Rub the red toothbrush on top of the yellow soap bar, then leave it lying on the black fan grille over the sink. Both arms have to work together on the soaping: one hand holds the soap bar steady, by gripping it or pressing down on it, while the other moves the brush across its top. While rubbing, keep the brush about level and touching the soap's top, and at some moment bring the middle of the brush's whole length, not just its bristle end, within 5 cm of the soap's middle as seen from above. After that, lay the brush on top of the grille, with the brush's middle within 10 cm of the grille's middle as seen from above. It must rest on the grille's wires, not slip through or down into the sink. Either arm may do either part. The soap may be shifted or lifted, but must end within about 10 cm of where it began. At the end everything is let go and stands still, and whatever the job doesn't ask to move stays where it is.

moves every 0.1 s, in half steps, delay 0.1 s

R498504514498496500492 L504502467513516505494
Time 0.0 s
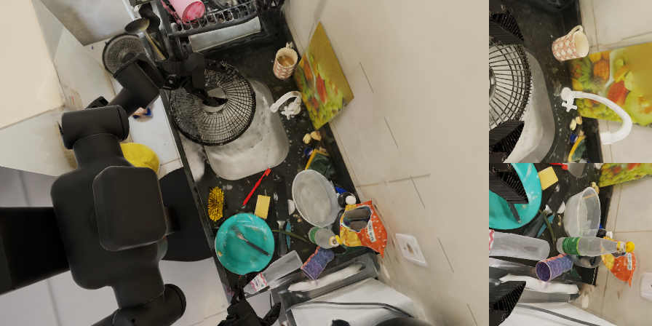C581 R522747190564559548561499420106e398709151 L486750356580559507509500400105e375736311

R497510527498492502492 L511506436523534507494
R493516545496488504481e527482455 L515512400532550512485
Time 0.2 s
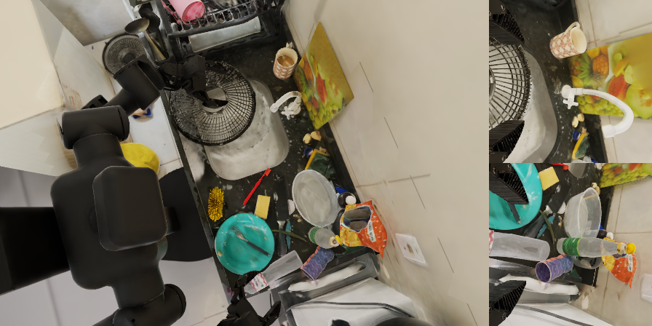C581 R522748192563560549563499422102e399708148 L487750351580560503497509400102e371732314

R492518555494486505485e538480443 L515516386538558516487
R485524566494480505476 L516516373540562516481
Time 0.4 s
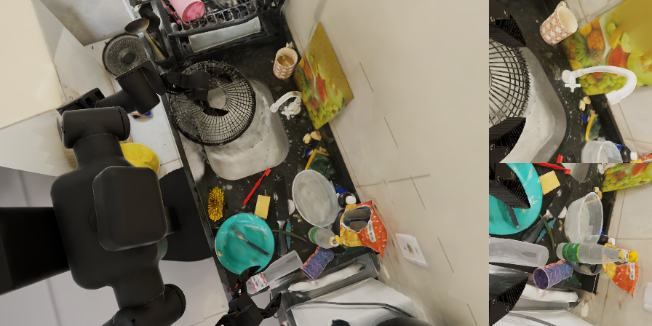C581 R522750196561562550565498424093e402707145 L488750343577563499483519403096e368728320

R486524568496480504482 L514518374540562516487
R488522570496482504475 L516516373538562516482
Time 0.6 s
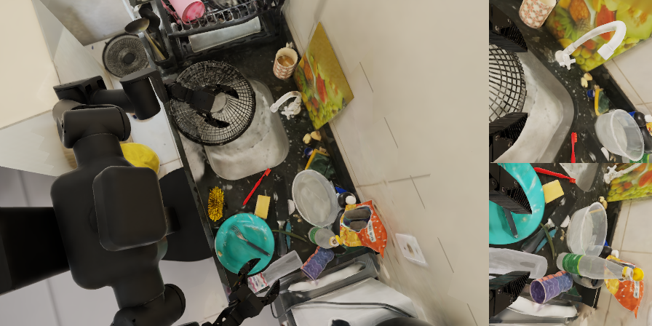C581 R521752202556564553570498428080e406707140 L490752331573568492461532413086e368722332

R492520569494482505482 L516514377540562516487
R492518571494480505476e581520469 L518512379542562513482
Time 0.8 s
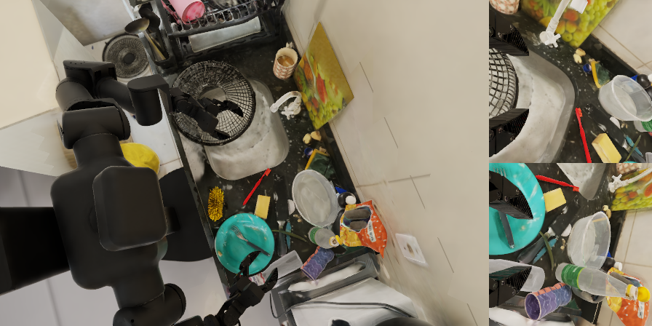C581 R519755208552566555574498433067e412709138 L492754319566574487442540429076e376716346

R492518571496480504483e583520472 L518514379544564513487
R492522567494480505475 L518522377548570515483e735462551
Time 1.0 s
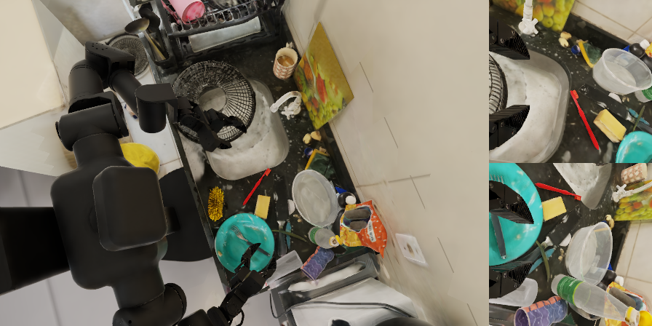C581 R519757216546568557578498438054e421711135 L494754308561578484429544445066e390713356

R491522565494482505482 L517532371556580518488e770450521
R492520567496482502475 L519550365567588519482e793436490
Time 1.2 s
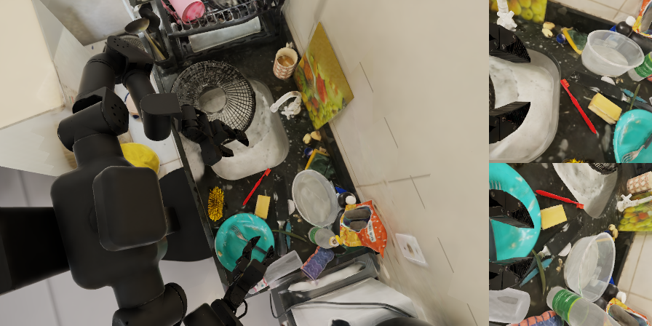C581 R517760222541570558582499443040e429714133 L495755299556581481421545459057e404712359

R492520569496482504482 L519562365575596520487e801420455
R491522565496482504478 L518578375583600519482e785412423
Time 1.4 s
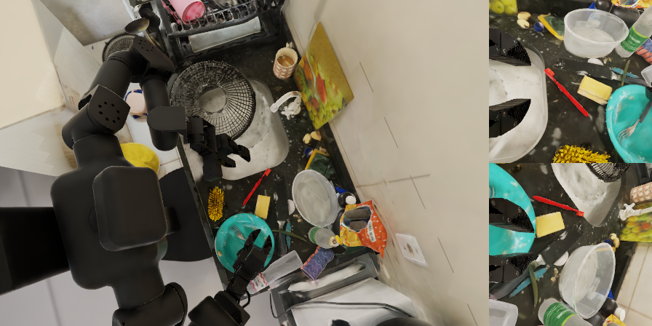C581 R516762229537572559586499448027e437717134 L497758287548585479413545480048e423710358

R495518563496482502485e586522516 L522586393584598514487e748412397
R496516549496486502483e572514514 L524576425567578508486e669434398
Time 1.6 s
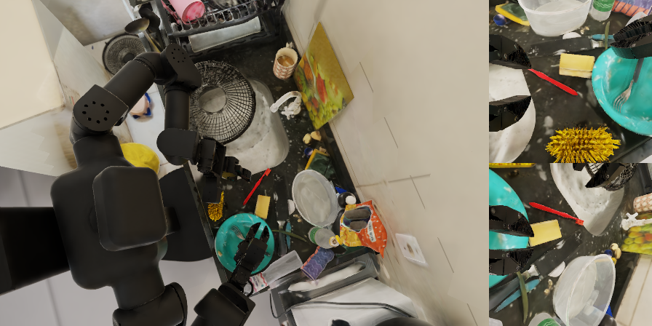C581 R515765237530574561589500455010e447720136 L498768270534594489412535530036e450703348

R498510538496488502489 L525554453541548505491
R500506520498494500500 L511530477519522504494
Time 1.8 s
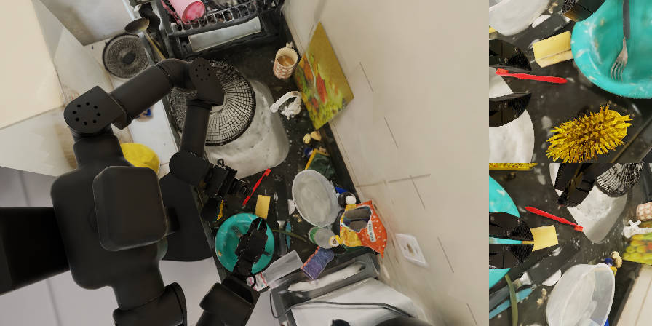C581 R515766240528574561591500458002e452721137 L500772266532595497417530548031e461699341

R503500508 L507508493506506499500
hold
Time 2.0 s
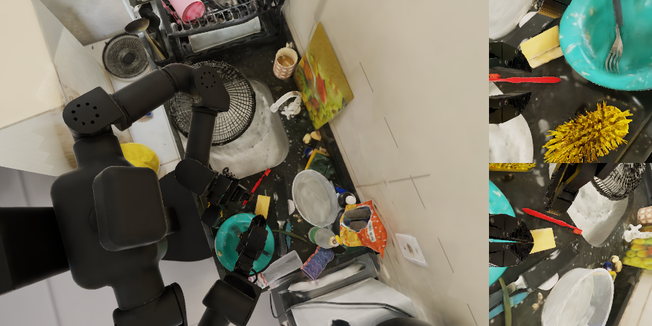C581 R515766242527574561592500460000e454722138 L501775264531595500420526554027e465698338

hold
hold
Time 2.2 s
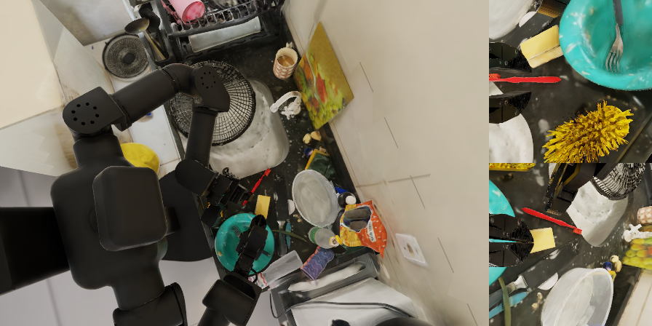C581 R515766242527574561592500460000e454722138 L501775264531595500420526554027e465698337

hold
L504506500
L510512499
L511524495
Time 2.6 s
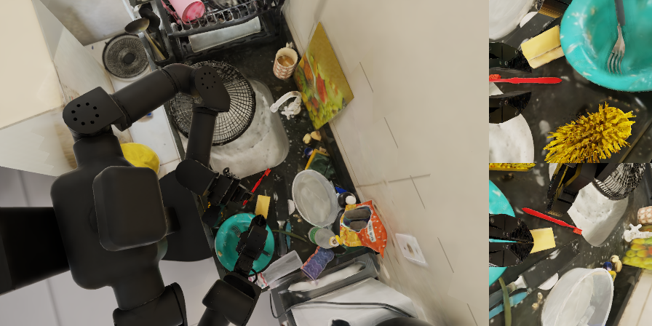C581 R515766242527575561592500460000e454722138 L502775264531595500420526554027e465698337

L513532490
L511538491
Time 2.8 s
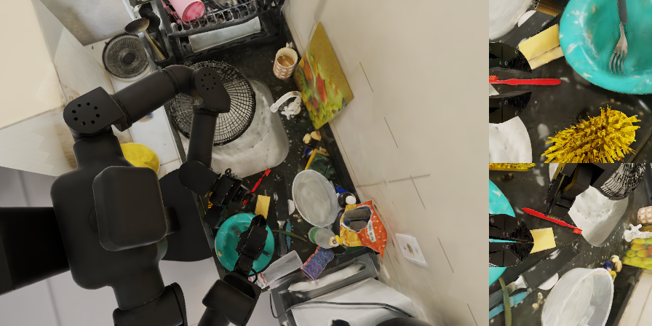C581 R515766242527575561592500460000e454722138 L503778264531595500420526554027e465700336

L509540491
L505532493
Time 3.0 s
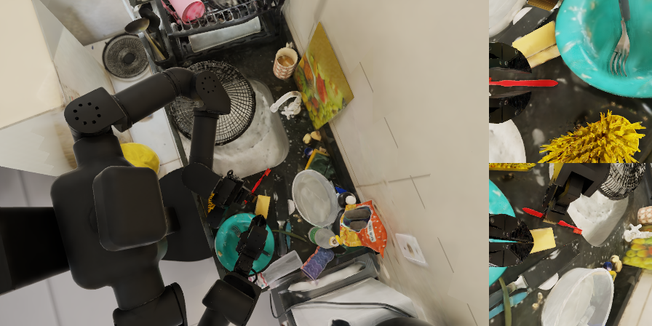C581 R515766242527575561592500460000e454722138 L505783263531595500420526554027e464702335

L504524496
L502518496510500517490
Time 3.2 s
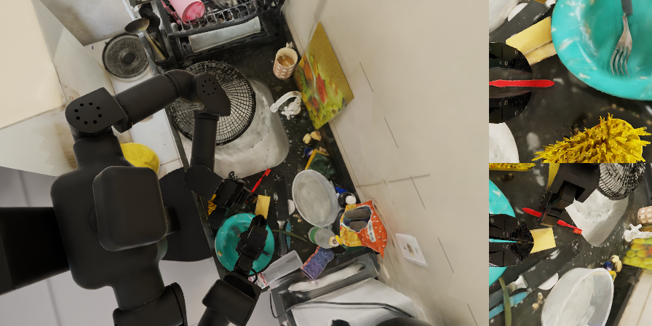C581 R515766242527575561592500460000e454722138 L505785263531595500420526554027e464703334

L498516496520500530490
L500516498520500530491e527500455
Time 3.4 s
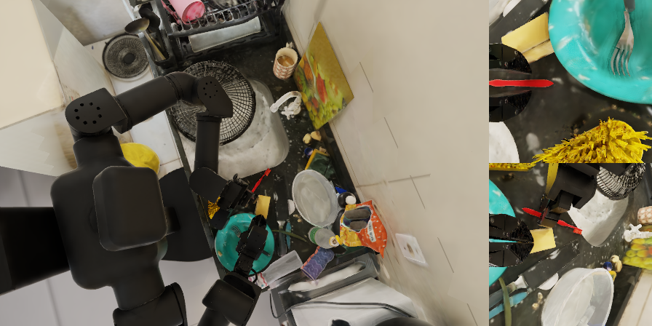C581 R515766242527575561592500460000e454722138 L506785262526597503419520555022e466703332

L500500500500500500500
L500500500500500500504
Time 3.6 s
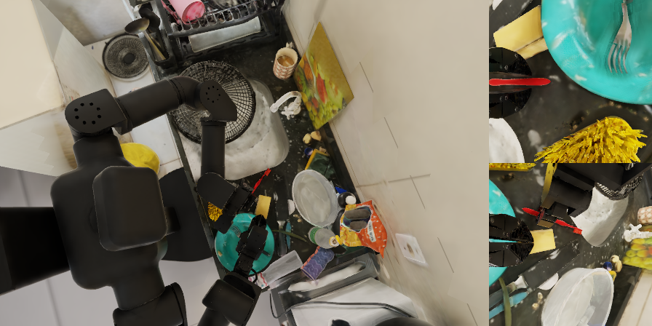C581 R515766242527575561592500460000e454722138 L508785261524597506419517556017e467703329

L471502507508502517500
L498492498503500506500
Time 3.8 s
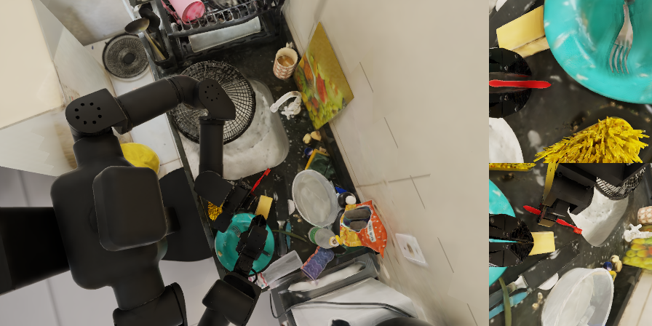C581 R515766242527575561592500460000e454722138 L505786262518598508418510556018e467703330

L502494500
hold
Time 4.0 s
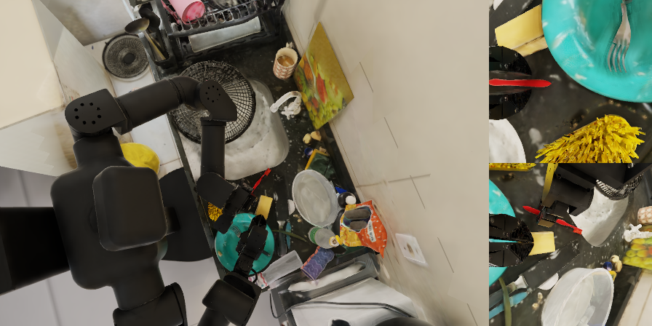C581 R515766242527575561591500460000e454722138 L504785262517598509418509557021e468702329

hold
hold
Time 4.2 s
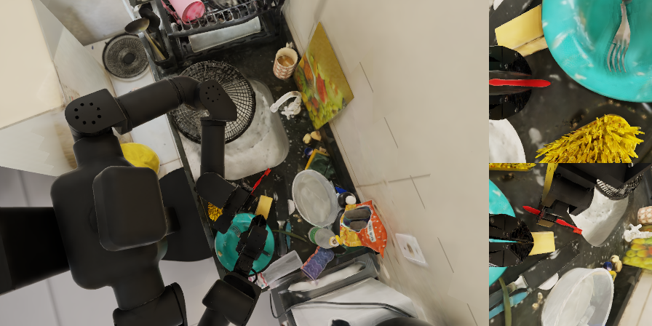C581 R515766242527575561591500460000e454722138 L504785262517598509418509557021e468702329

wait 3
L500504500507502507500
L500506502512502517500
L506504497507500509500
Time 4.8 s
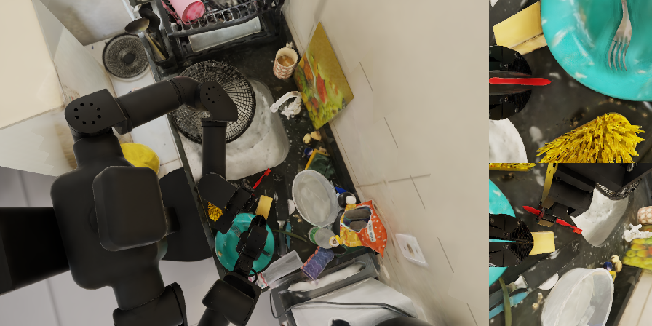C581 R515766242527575561591500460000e454722138 L504786263512599512418503557021e469702327

L508504499
L500508498
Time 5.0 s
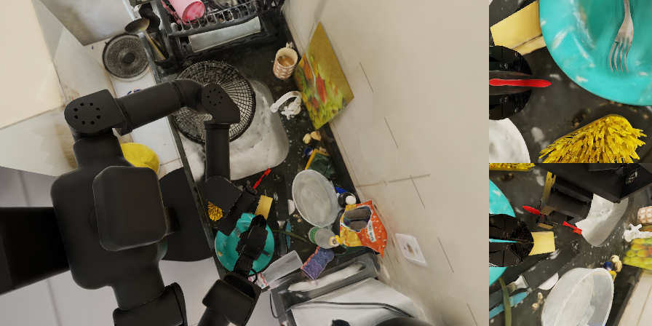C581 R515766242527575561591500460000e454722138 L505786262510599514418501557021e470701326

L498508498
L498508498e490516501
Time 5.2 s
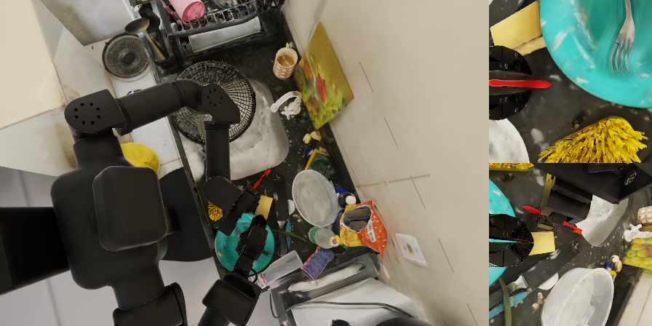C581 R515766242527575561591500460000e454722138 L505786262511599514418501557021e470702326

L500500500
L500500500
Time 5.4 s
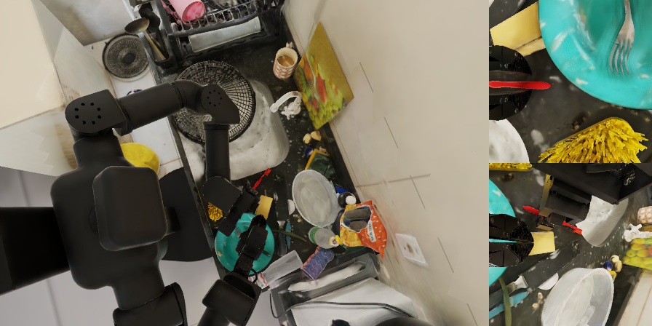C581 R515766242527575561591500460000e454722138 L505786262511598514418501557021e469703326

hold
hold
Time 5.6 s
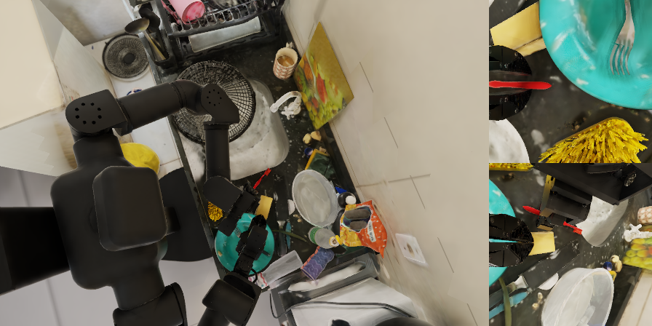C581 R515766242527575561591500460000e454722138 L506786262511598514418501557021e469703326

L498502498500500500479
L498502500500500500479
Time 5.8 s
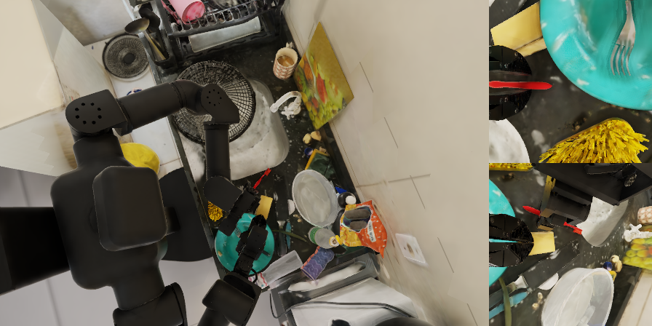C581 R515766242527575561591500460000e454722138 L506786262511598514418501557018e469703326

L498500500500500500487
L500500500500500500491
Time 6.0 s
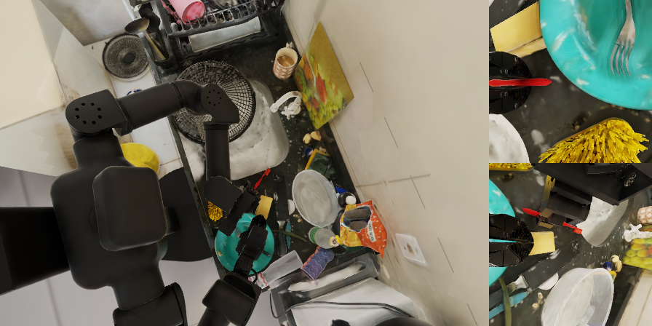C581 R515766242527575561591500460000e454722138 L505786262511598514418501557010e469703326

L500500500500500500491
L500500500500500500491
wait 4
R505510509 L500468500
R512518517 L498434500
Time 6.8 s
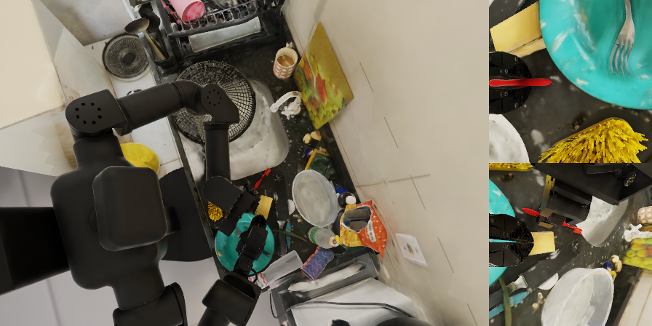C581 R515767242527575561591500460000e455723139 L504785262510599514418500557010e470702326

R515522524 L504434502500528498491
R517524528 L503452506500554500491
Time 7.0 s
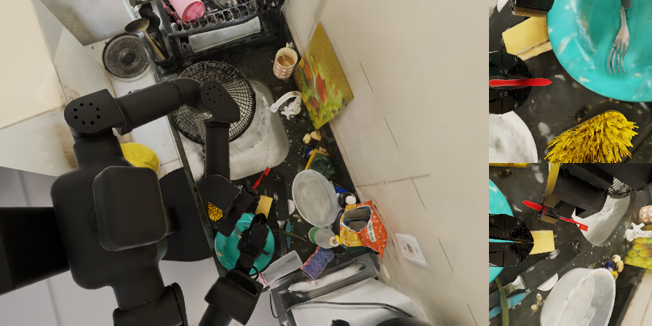C581 R517770244527575561591500459000e456724140 L505778262511599513423501564010e470698329

R513524523 L498468514500562502491
R508522515 L498472516500564502491
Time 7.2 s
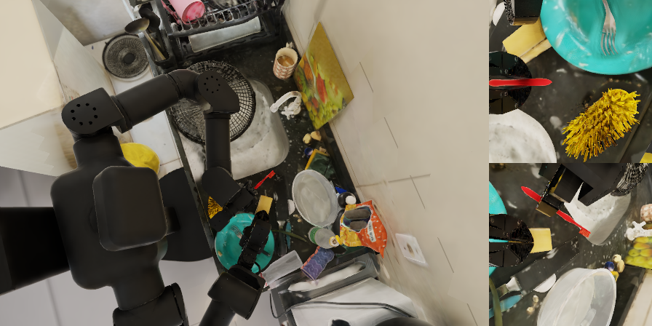C581 R518772246527575561591500460000e458725141 L504775263513599510440500580010e469693334

R503520508 L491482525500564504491
R500518502 L487490530500566504491
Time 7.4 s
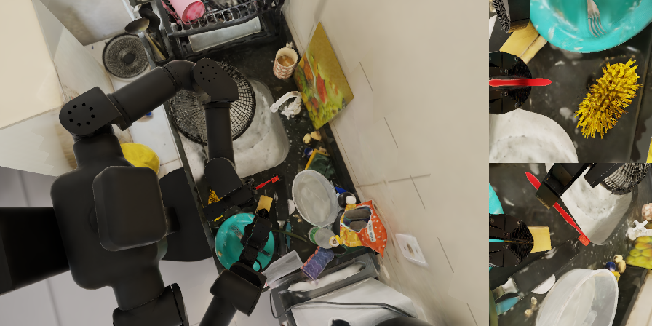C581 R519774247527575561591500460000e458725142 L503773264513599507456499590010e469689338

R500514500 L486496534502566504491
R498510500 L488498534502564504491
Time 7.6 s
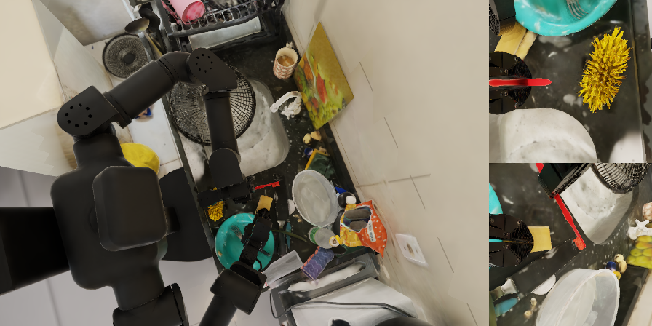C581 R519775247527574561591499459000e458725142 L501772266513599503480499598010e468684341

R498506500 L490498533502564502491e492466517
R498506500 L490496535502564502491e495472513
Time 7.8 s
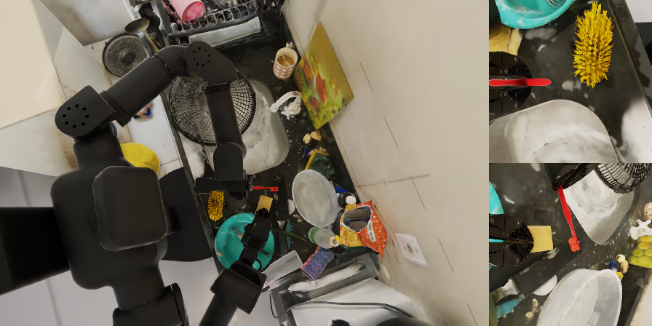C581 R519776247527575561591500459000e458725142 L499772269512599501505499600010e467679343

R498508500 L489502529500564504491
R498508500 L493506527500564504491
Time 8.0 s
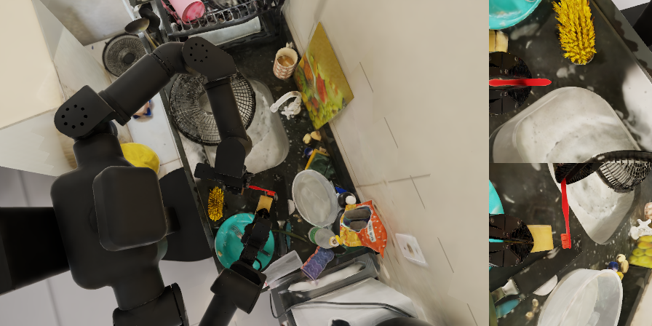C581 R519777247528574561591499459000e458725141 L497773271510599498529499596010e467677344

R498506500 L492512521502556504491
R496510500 L496514517502548502491
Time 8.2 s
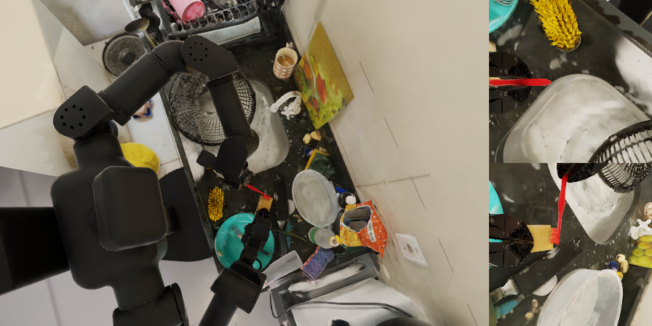C581 R519777248528574561591499459000e458725141 L496774274508600495550500586010e468674343

R496510498 L497508508500526502491
R496508496
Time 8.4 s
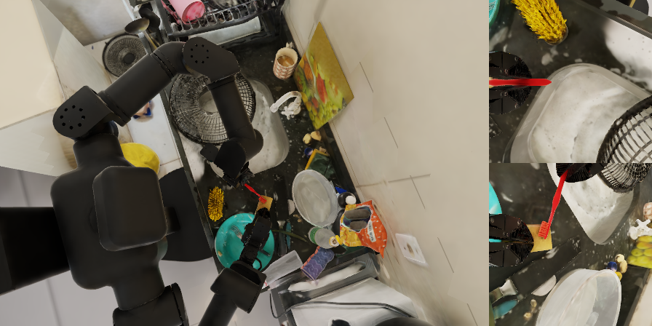C581 R519777248528574562591499460000e458725141 L496775275507600495563500578010e469674342

R496508496 L504496498
R496508496 L502498498
